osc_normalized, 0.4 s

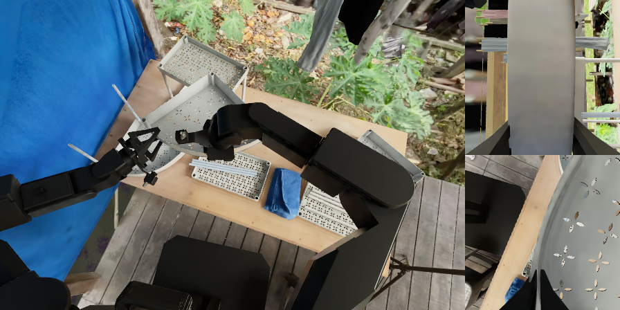R 414 23 368, -10 33 -94, 96 29 0, 3. L 437 180 361, 80 -60 0, 0 0 -100, 48. Camera 191 -90 1026, 33 8 -94, 21 -98 -1

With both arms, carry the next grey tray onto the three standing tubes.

[-0.017, 0.324, -0.001, -0.003, 0.002, 0.059, 1.00, -0.059, 0.329, -0.001, -0.003, 0.005, 0.071, 0.91]
